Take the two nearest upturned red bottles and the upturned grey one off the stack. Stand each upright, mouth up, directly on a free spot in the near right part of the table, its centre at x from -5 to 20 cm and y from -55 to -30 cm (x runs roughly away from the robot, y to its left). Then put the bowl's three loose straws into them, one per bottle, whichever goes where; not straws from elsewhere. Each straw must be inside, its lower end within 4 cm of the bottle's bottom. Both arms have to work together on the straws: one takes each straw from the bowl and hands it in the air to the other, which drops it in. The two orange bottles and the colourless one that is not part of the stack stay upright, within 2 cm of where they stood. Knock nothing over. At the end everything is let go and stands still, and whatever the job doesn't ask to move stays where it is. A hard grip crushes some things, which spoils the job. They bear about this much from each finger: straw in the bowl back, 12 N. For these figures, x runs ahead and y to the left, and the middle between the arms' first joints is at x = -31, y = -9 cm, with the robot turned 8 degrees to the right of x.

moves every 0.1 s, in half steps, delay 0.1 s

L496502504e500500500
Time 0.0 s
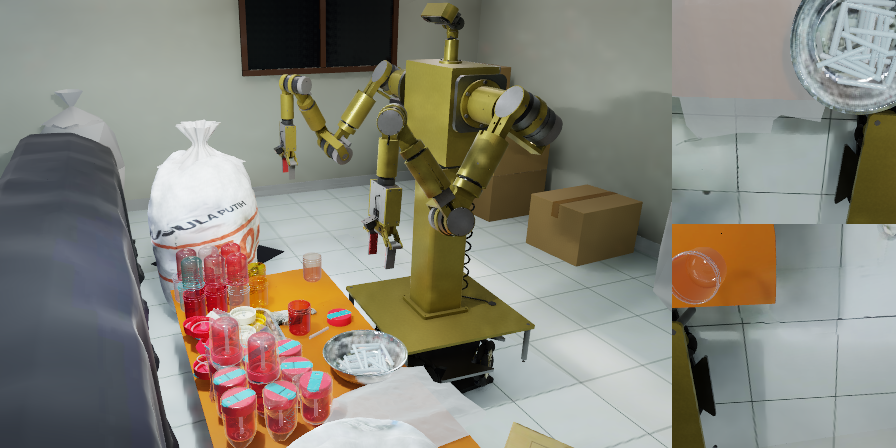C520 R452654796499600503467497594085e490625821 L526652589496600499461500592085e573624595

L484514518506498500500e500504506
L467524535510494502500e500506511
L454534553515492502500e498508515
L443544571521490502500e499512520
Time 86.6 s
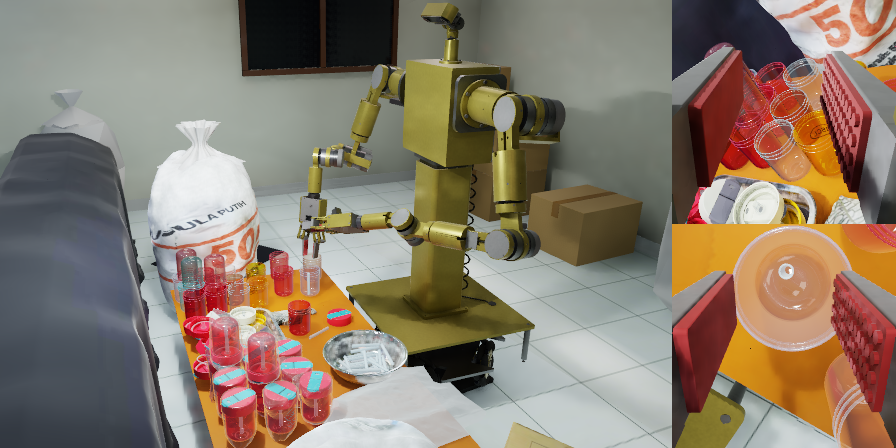C520 R474711742493598484420504560039e504637827 L474666689423530556563547562032e602638592

L414544356471470495500e484500509
L420552337468468492500e483500511
L437560325467470484500e481500512
L457566320466472477500e478498515
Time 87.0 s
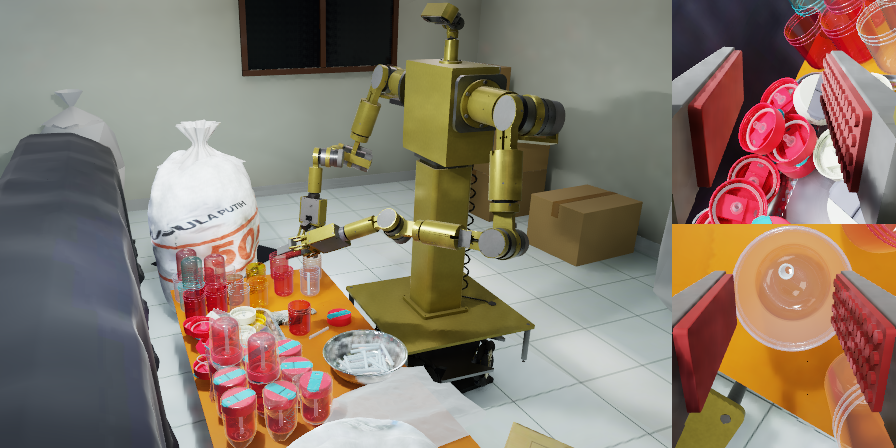C520 R474711742493598484420504560039e504637827 L457677657415545528552559561032e598638594

L479570326469474472500e477498516
L504574339473478468500e477498516
L530578358477484464500e477498516
L550578383483488458500e477498516
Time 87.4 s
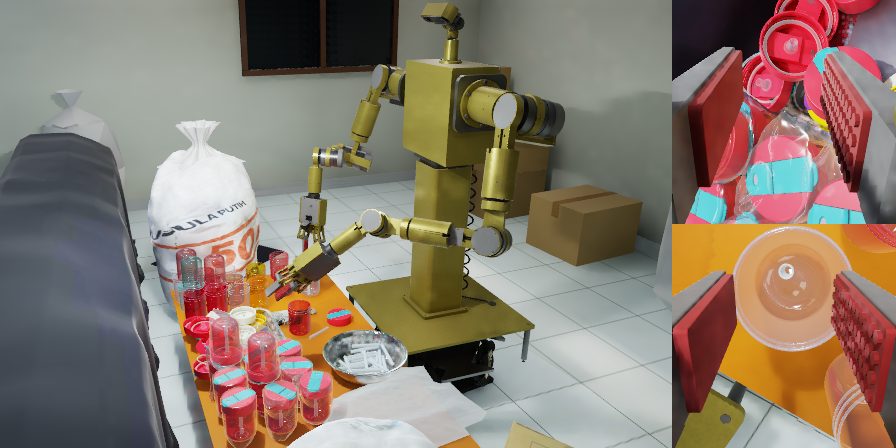C520 R474711742493598484420504560039e504637827 L455693621426567501556561556032e593638597

L563572412490494457500e475498517
L570562441495502459500e478498517
L574554465500506462500e481498515
L571544486504506466500e484498515
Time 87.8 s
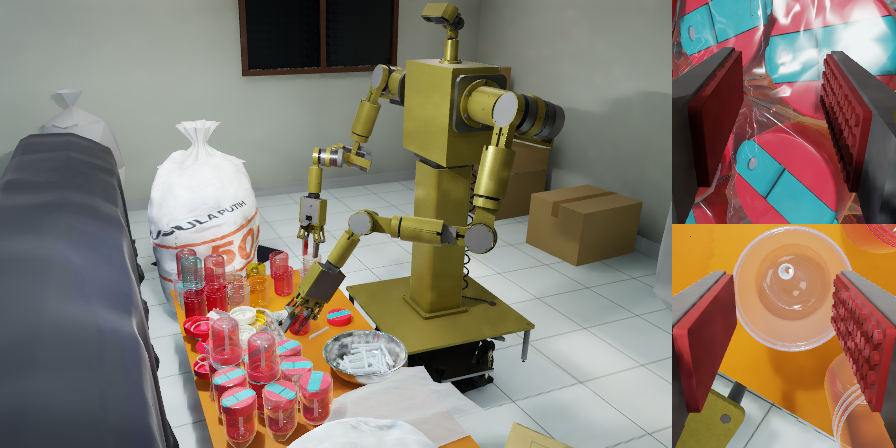C520 R474711742493598484420504560039e504637827 L469708603450586494572545553032e589637601

L564534498507508472500e485498514
L553524508509510478500e488498511
L539516510508506485500e490498507
L521508508505504490500e493498504
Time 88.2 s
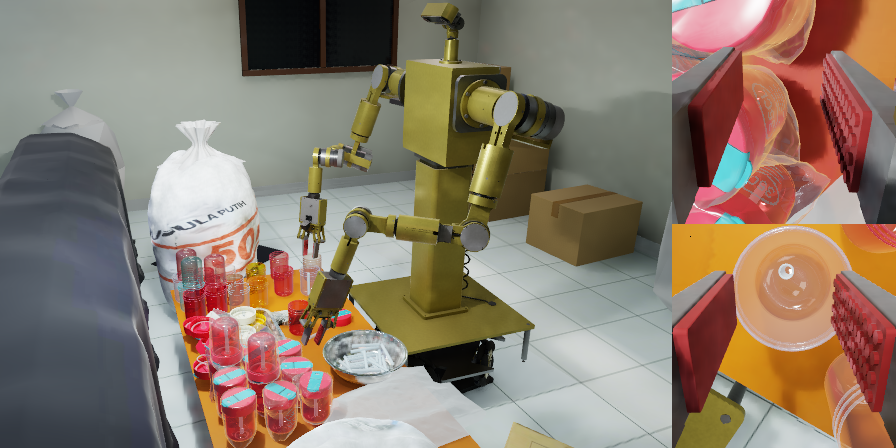C520 R474711742493598484420504560039e504637827 L482715603468595500582528549032e586637603

L506502503e494498503
hold
hold
hold
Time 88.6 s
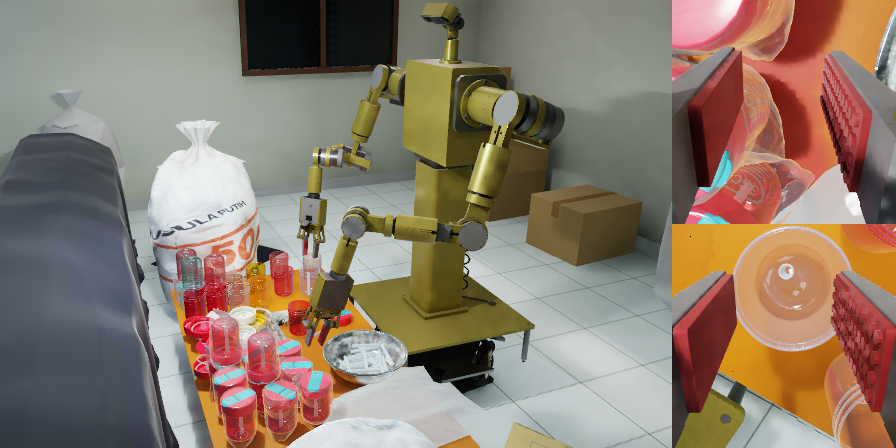C520 R474711742493598484420504560039e504637827 L484716603471596502584525549032e585637604

hold
L526528514505506490500e499500501
L582580544521520470500e487494504
L620600572534528458500e477488505
L599568564531520469500e481490503
L540524529513506488500e494496500
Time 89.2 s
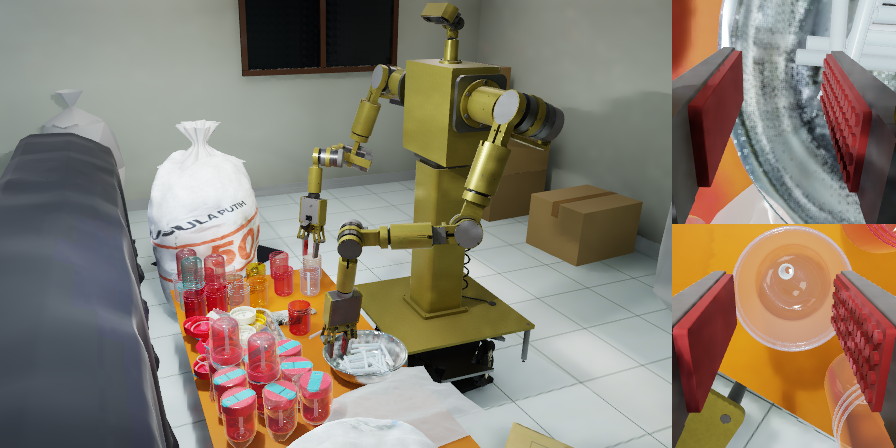C520 R474711742493598484420504560039e504637827 L502731613493598521593498537032e582635604

L507504505
hold
hold
hold
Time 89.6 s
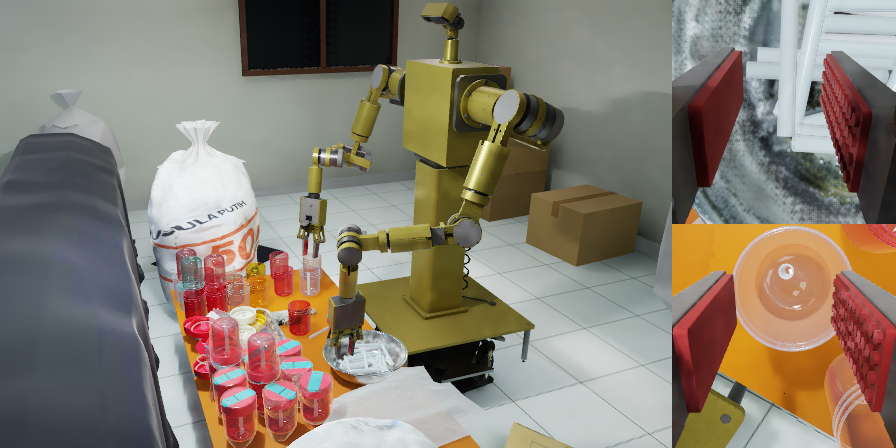C520 R474711742493598484420504560039e504637827 L505733616497597525593494536032e581635604

hold
L505508493493500498489
L509516486485502495489
L512522486483502494492
L509522489483502494500
L506524495483502494500
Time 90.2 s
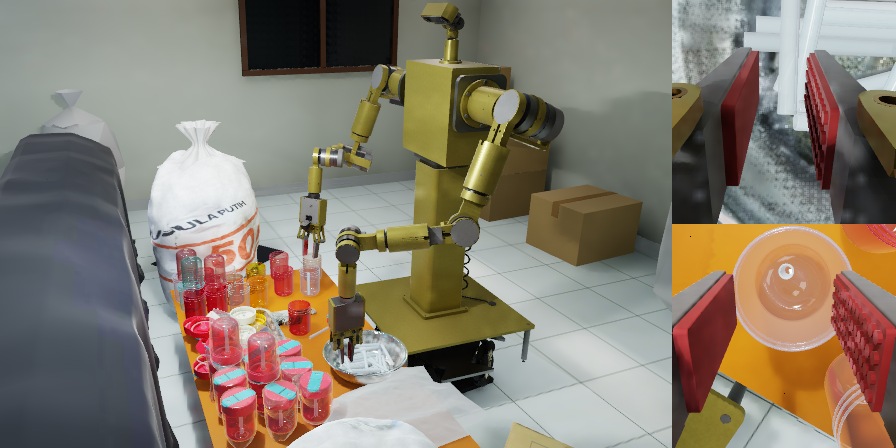C520 R474711742493598484420504560039e504637827 L506736613500599514593494536019e580635606

L503526500483500494500
L501520501490500495500
L500512503
L500506500
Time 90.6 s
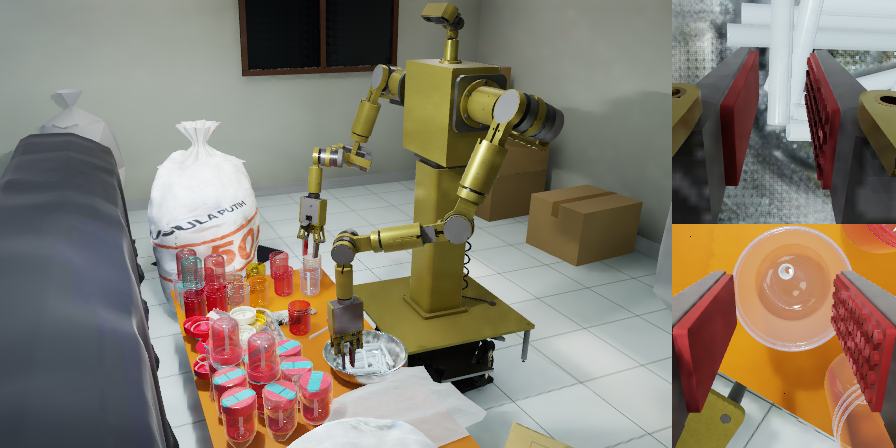C520 R474711742493598484420504560039e504637827 L507741613504600506593494536019e577635610

hold
L500500500500500500490
L500502500500500500490
L500500500500500500492
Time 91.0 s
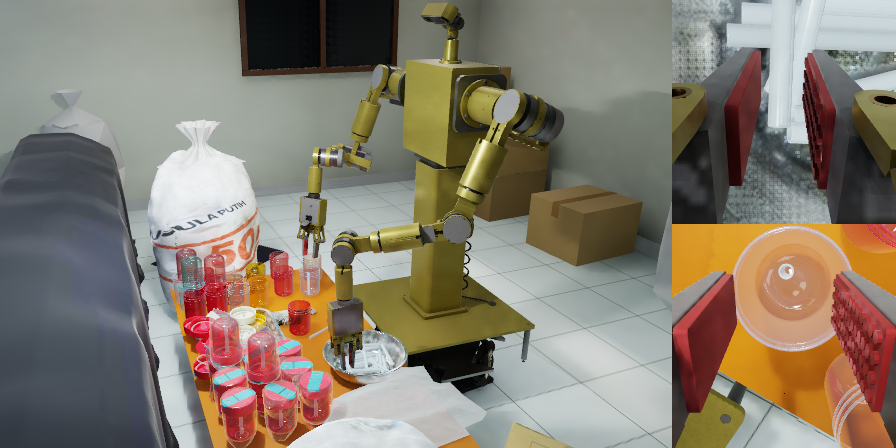C520 R474711742493598484420504560039e504637827 L507741613504600506593494536013e577634610

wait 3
L499496501
L496490501
L496488501
L496488501
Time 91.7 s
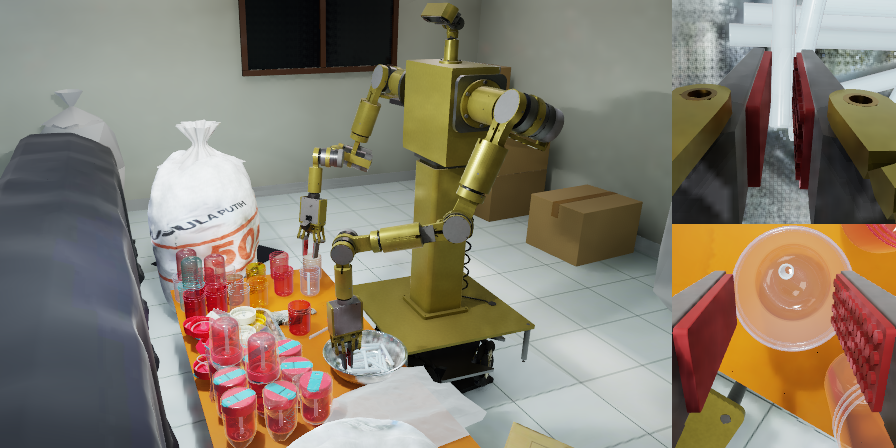C520 R474711742493598484420504560039e504637827 L507740613504600506593494536009e577634610

L497482500
L499474499
L500472500
L499474501
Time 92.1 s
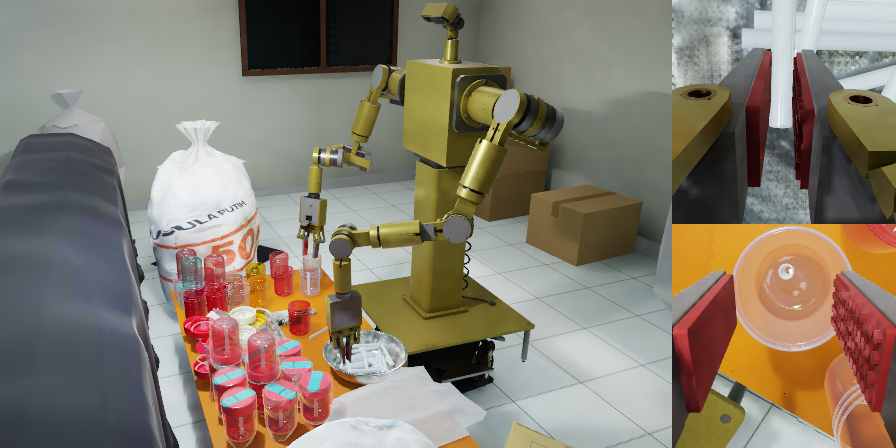C520 R474711742493598484420504560039e504637827 L506735613504600506593494536009e577634609

L500476500
L500474500
L500474500
L499474501
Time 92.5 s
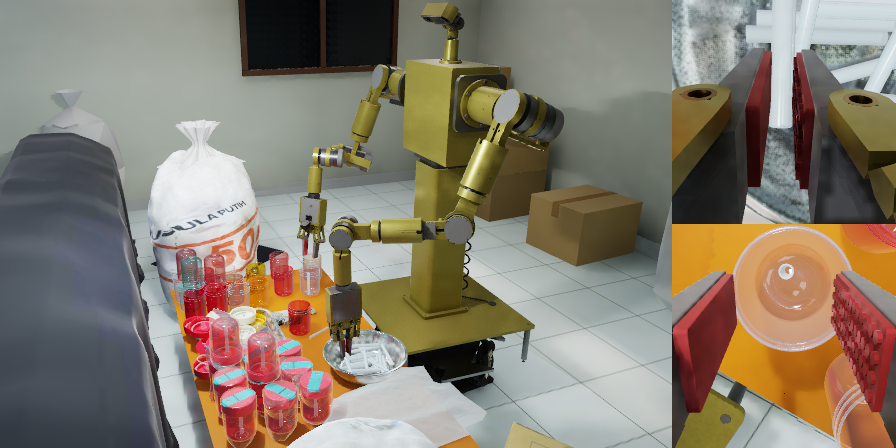C520 R474711742493598484420504560039e504637827 L506730614504600505593494535009e577634608

L499486499
L499496499
hold
hold
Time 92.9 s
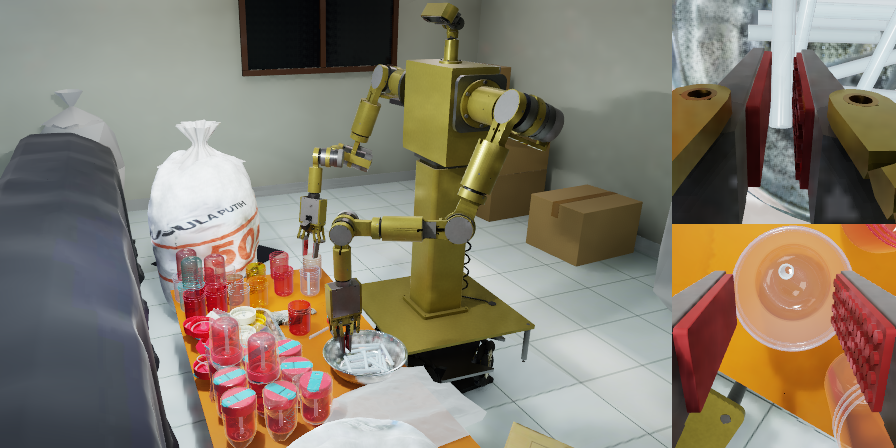C520 R474711742493598484420504560039e504637827 L506728614504600506593494535009e578635608

L493504522507500505500e507506502
L474506587521498516500e525518507
L455500661540494529500e546532515
L447476714558490536500e564540523
L448436733568484538500e577542524
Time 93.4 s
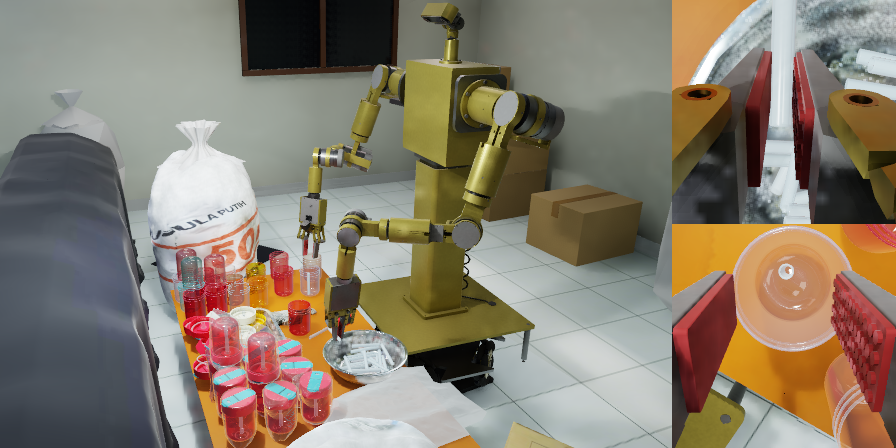C520 R474711742493598484420504560039e504637827 L498727637488596527592501538009e585639610

L455396720571480538500e581540526
L468374681565480532500e578532523
L485384628553482522500e561522520
L494422571532488511500e539512513
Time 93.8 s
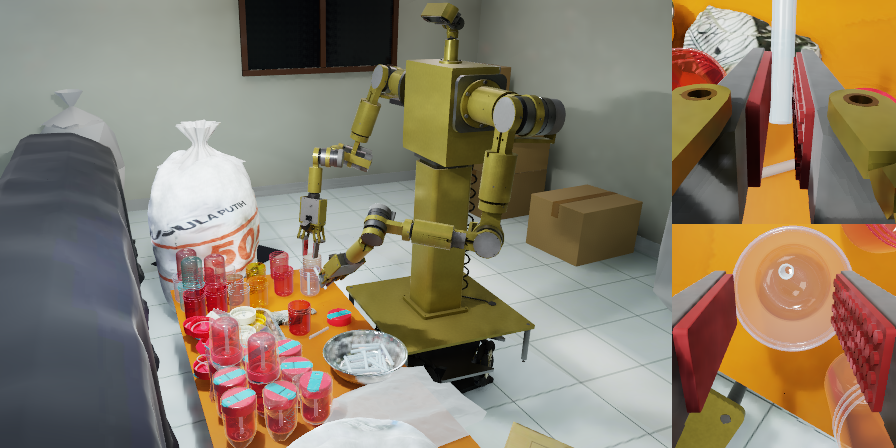C520 R474711742493598484420504560039e504637827 L488704680459565564585503552009e599646615

L500472524513496502500e514504506
L501496504
hold
hold
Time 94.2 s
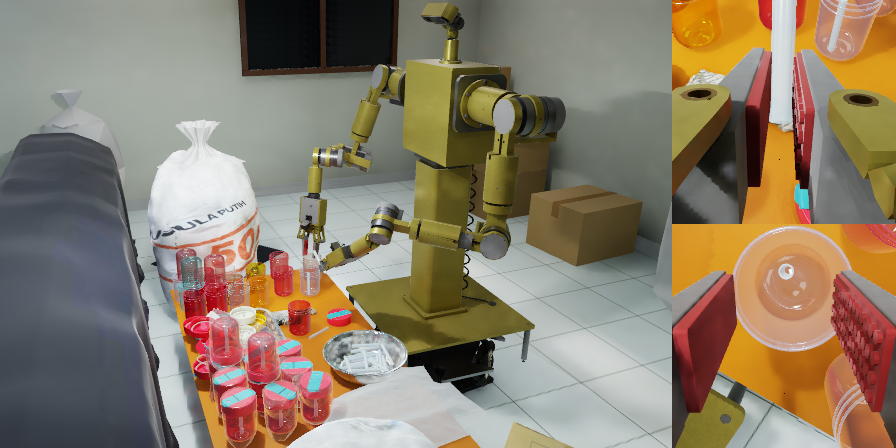C520 R474711742493598484420504560039e504637827 L488697686455557568583499556009e603647616

hold
R503500492499504496500e499500496
R514496471489516483500e500500492
R524488443477532469500e503502489
R529474416469546458500e506504483
R528452395464552446500e505504476
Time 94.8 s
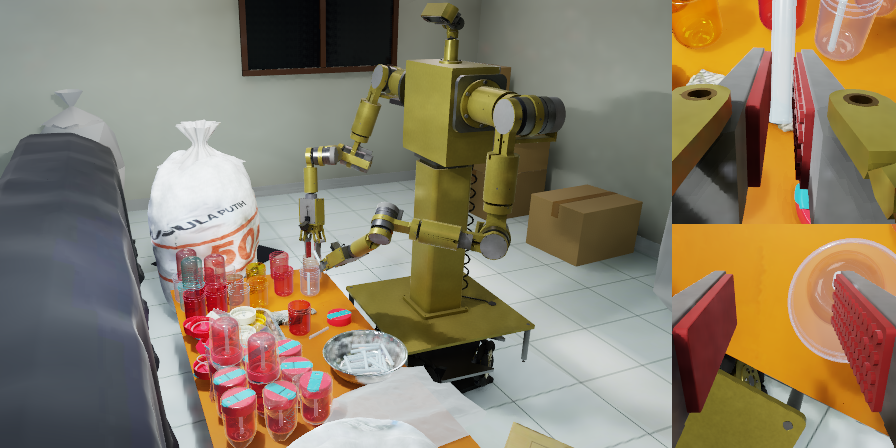C520 R478709734506596473434524571039e504637825 L488697686455557568583499555009e603647616

R519428385460554442500e507502475
R505410384459554440500e508504476
R493406398461548446500e508504479
R485416422471538456500e508502482
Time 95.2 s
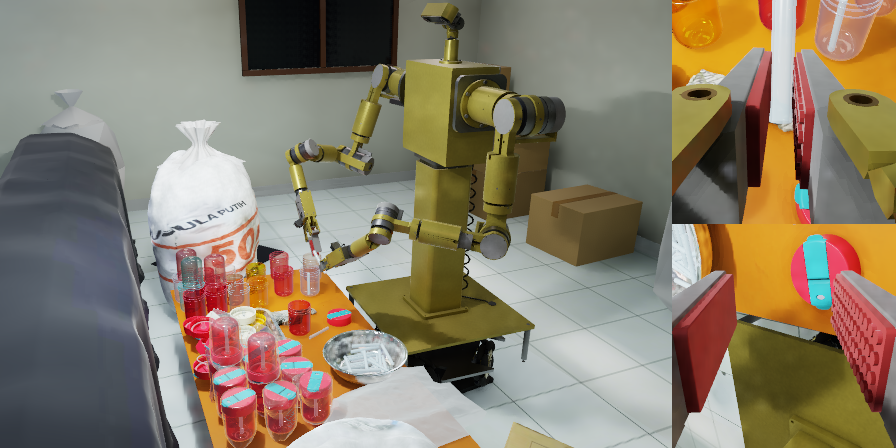C520 R482693710526576440484565575039e506638821 L488697686455557568583499556009e603647616

R486446456481522474500e505500487
R494478484492508491500e502500496
R499496499
hold
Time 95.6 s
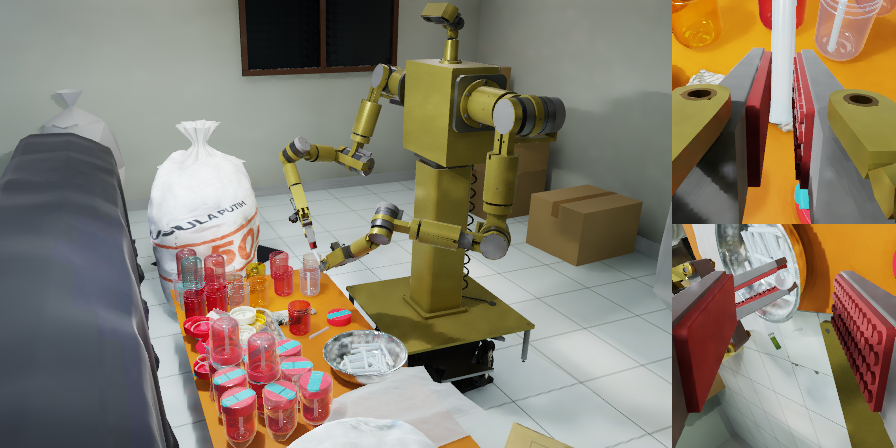C520 R479684702528564428505574567039e507638819 L488697686455557568583499556009e603647616

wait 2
L497492508
L494484514
L492480518
L492480518
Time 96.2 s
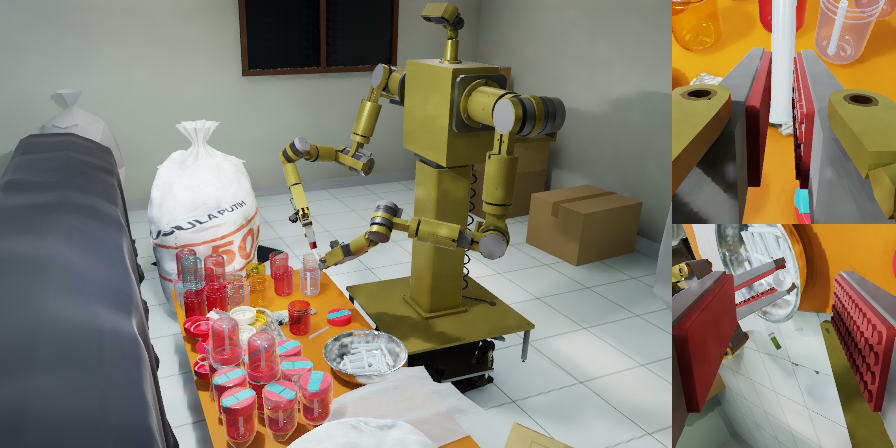C520 R479684702528564428506574567039e507638819 L487696687455558568583499556009e602647617

L491482519
L491482519
L495488513
L498496504
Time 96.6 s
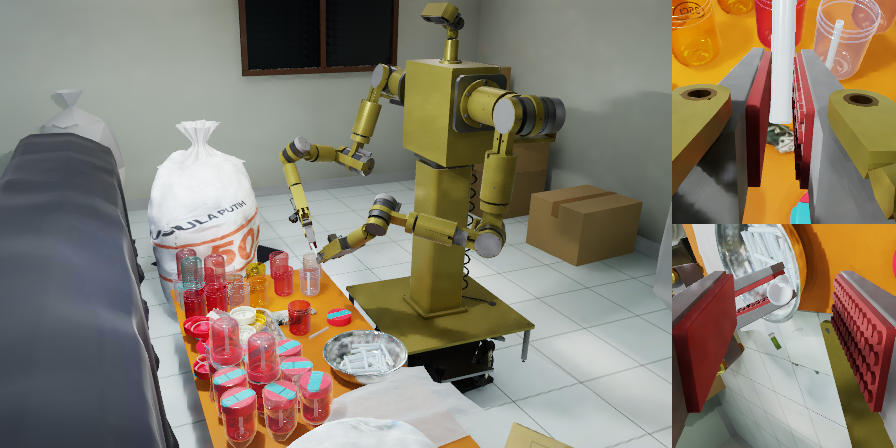C520 R479684702528564428506574567039e507638819 L485692691455558568583499556009e601647619

hold
hold
R501500499500500500480 L504502502
R500500500500500500480 L507502505
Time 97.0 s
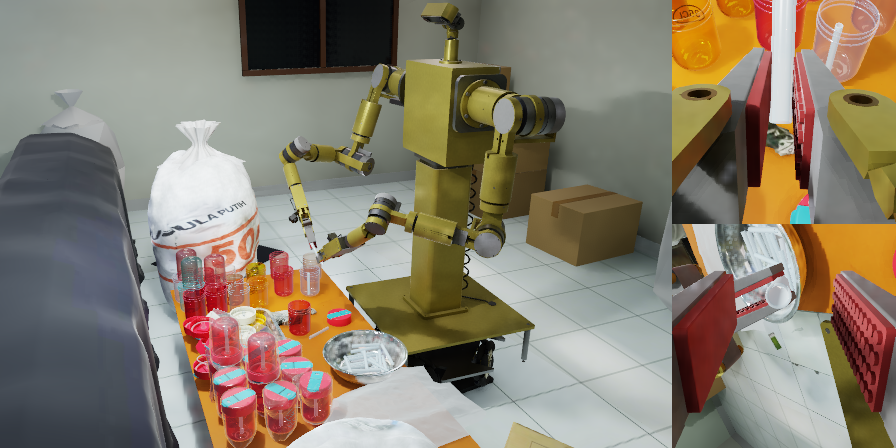C520 R479684702528564428506574567036e507638819 L485692691455557568583500556009e600647619

R500500500500500500487 L504502504
hold
R500500500500500500493
R500500500500500500492
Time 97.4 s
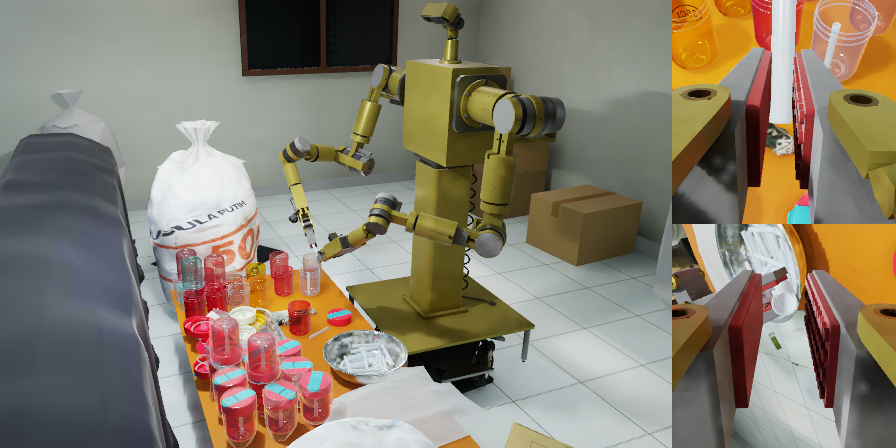C520 R479684702528564428506574567017e507638819 L486692692455558568583500555009e601648620

R500500500500500500494
hold
hold
hold
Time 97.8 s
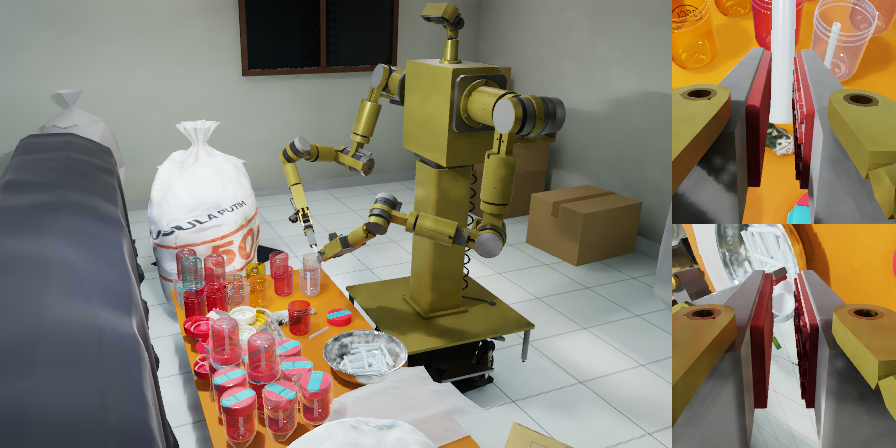C520 R479684702528564428506574567008e507638819 L486692692455558568583500555009e601648620

L501500499500500500525
L501500499500500500525
R495494507 L505492490500500500518
R489486515 L511486485
